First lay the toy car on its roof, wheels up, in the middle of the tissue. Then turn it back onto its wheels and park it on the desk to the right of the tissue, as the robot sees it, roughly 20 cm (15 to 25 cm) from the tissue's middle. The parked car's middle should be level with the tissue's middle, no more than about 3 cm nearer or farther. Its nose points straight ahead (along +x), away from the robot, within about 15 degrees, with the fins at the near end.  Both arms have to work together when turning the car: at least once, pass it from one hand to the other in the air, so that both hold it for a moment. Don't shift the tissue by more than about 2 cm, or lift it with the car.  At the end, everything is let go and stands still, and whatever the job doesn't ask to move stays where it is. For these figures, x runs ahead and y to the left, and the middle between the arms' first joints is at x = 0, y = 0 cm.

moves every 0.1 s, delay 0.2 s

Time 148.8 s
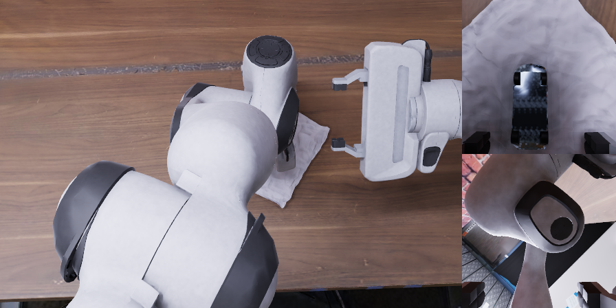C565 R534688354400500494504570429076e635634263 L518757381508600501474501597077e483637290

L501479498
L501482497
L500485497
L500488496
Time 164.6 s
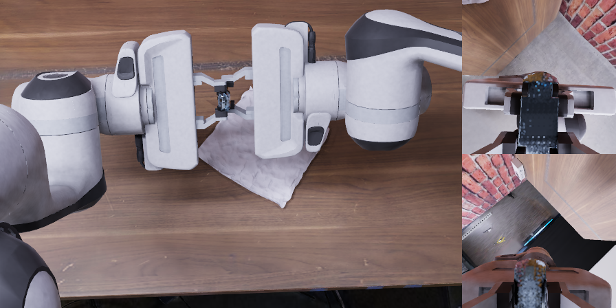C565 R494693365400506500505573432025e619640291 L497687359600500505496429571028e441607267

hold
hold
L500499500500500500532
L500499500500500500532
L500499500500500500521
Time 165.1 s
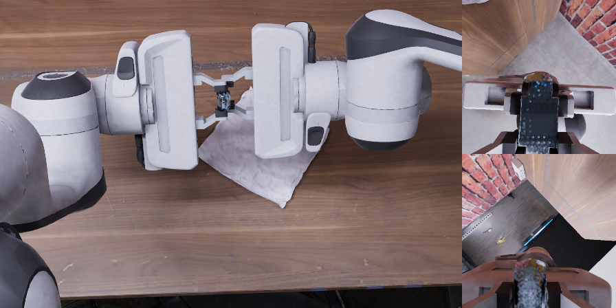C565 R494693365400506500504573431025e619640291 L497687359600500505496429571039e441607267

hold
hold
R499498499
R499498499
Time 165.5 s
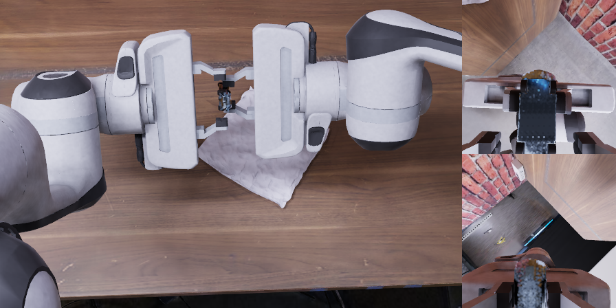C565 R494693366400506500504573431025e619640291 L497687360600500505496429571058e441607267

R499498499
R504500500502498498500 L493500499500500500520
R508502501503497495500 L487500499500500500520
R517506503504494489500 L472500499500500500509
R526511504506492483500 L459500499
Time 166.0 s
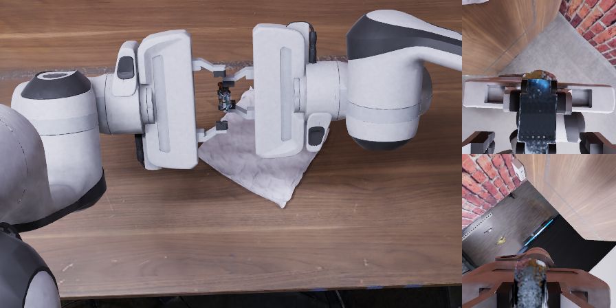C565 R495693366400506500505574433025e619639290 L495687359600500505496429571079e440607267

R525511503505493483500 L461500499
R528511503504492480500 L458499499
R529512501505491478500 L458499499
R528512500504492479500 L463499499
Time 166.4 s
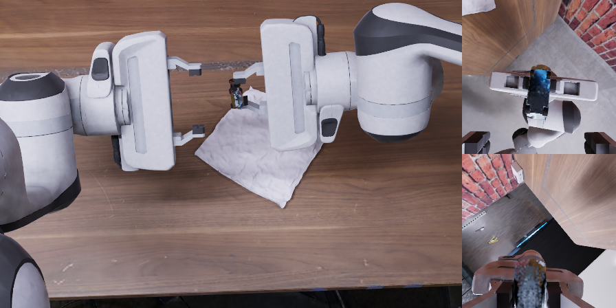C565 R501696369402517495517578439025e616634289 L484687359600500506496429571077e437607267

R531513502504492477500 L460500499
R534515502505491475500 L457501500
R529513502503492478500 L465501500
R531514503504492476500 L470502501
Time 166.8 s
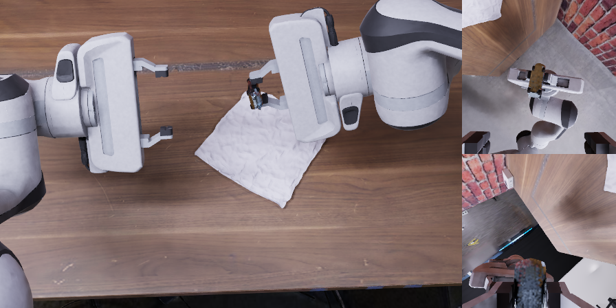C565 R510699370406533489534578447025e612628286 L472686358600501506496429571077e434607266

R533516504505491474500 L476502501
R538518505506490471500 L486503502
R541518506506490470500 L492503502
R543518507506491470500 L496503502
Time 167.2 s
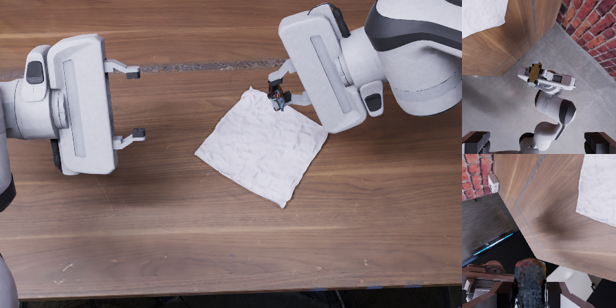C565 R517703372414549486550575456025e607623284 L465686357600501506496429571077e432608266

R544518507507491469500 L497502501
R544523507507491470500 L498502501
R543527506506491470500 L498502501
R532522503504494477500 L498501501
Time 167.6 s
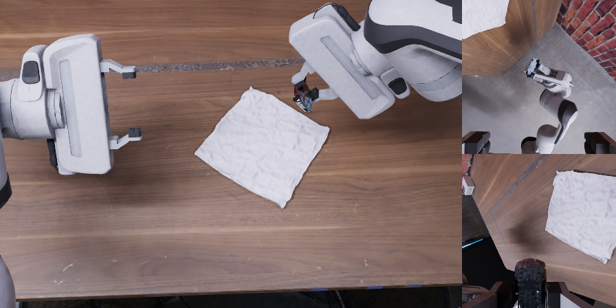C565 R530709377434573485574561472025e600619284 L465686357600500506496429571077e432608267

R531525503504495479500 L498501501
R533528504505495478500 L498501500
R531526505505496480500 L498501500
R532529506505496479500 L498501500
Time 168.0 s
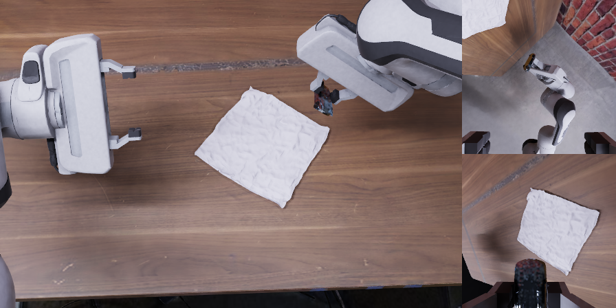C565 R538716378447583485585550481025e597618285 L465686357600500506496429571077e432608267

R533531507506495478500 L498501500
R529526507506496480500 L498501500
R530527507507496480500 L498501501
R532529508507495479500 L498501501
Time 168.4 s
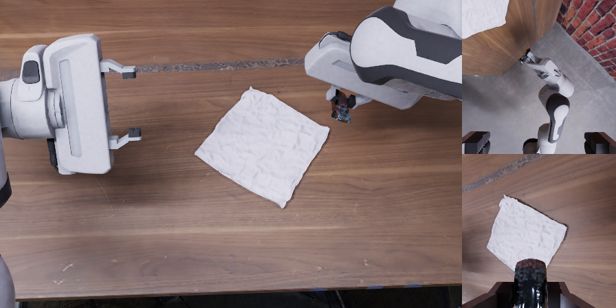C565 R547726380465593488594534491025e594619287 L465687357600500506496429571077e432608267

R529526507506496481500
R529529506507496481500
R530533507507495480500
R525530506507496483500
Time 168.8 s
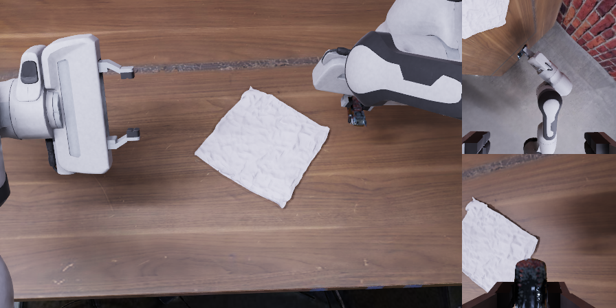C565 R556733383483598493598517500025e591620290 L464687358600500506496430571077e431608267

R521536504506497486500
R518542503505497488500
R513546501504499491500
R508549500503500495500
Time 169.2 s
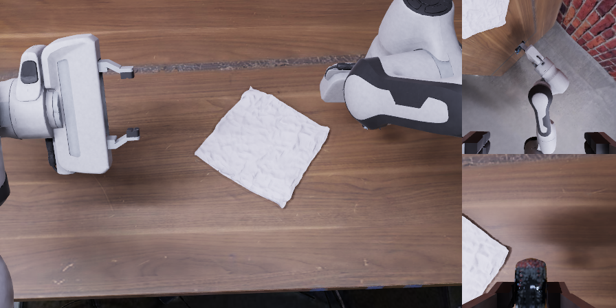C565 R562742385497600498600504506025e589623293 L464687358600500505496430571077e431608267

R503543500502501497500
R502537501502502498500
R502528503502502498500
R502522505502502498500
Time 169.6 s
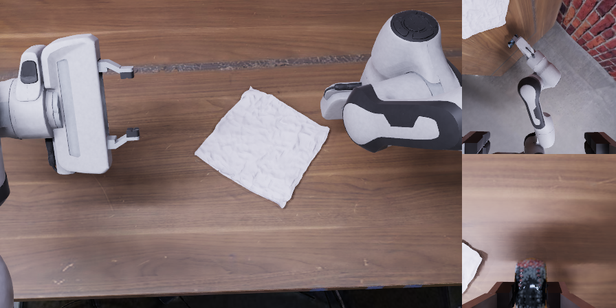C565 R563754384498600498600502507025e588628298 L464687358600500505496430571077e431608267

R502517506502502498500
R501514506502502498500
R501513505502502498500
R501512505502501498500
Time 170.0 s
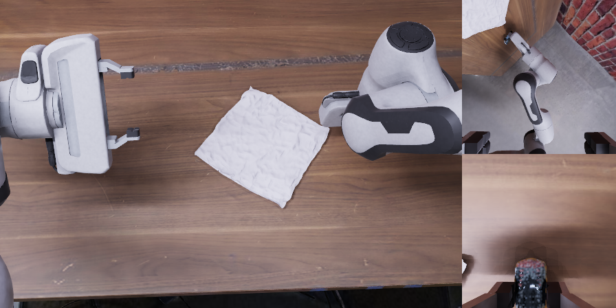C565 R563758384498600498600502507025e588630300 L464687358600500505496429571077e431608267

R502511504503501498500
R502510504503502498500
R502509504502502498536
R501508504502502498536
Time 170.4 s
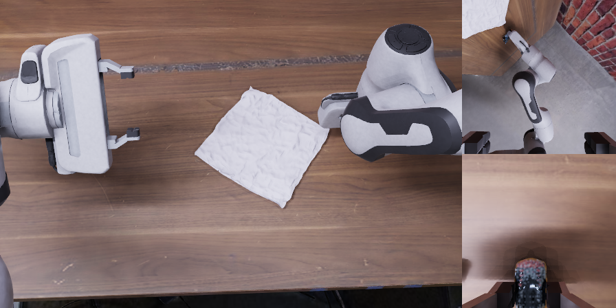C565 R563759384498600498600502507031e588631301 L464687358600500505496430571077e431608267

R501507504502502498524
R501507504502502498500
R502507503502502498500
R502507503502502498500
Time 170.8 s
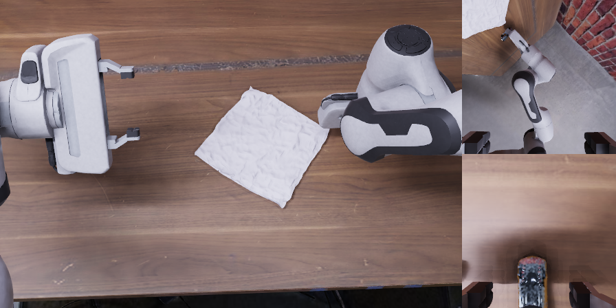C565 R563759384499600498600501507058e588632301 L464687358600500505496430571077e431608267

R501506503
R501505503
R501494503501501499520
R501483502501501499520
